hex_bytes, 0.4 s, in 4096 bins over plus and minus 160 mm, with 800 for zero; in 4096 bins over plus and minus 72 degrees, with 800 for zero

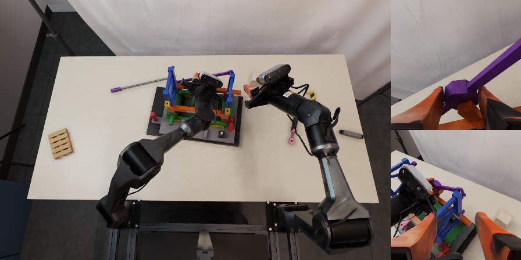R 164 651 378, -47 55 69, 85 7 52, 50. L 0 793 488, -2 39 92, 87 46 -18, 39. Camera 980, -3 94 33, 100 3 0

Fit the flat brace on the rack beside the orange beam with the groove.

8008008008008008007EA8028008018047FF7FEFFF
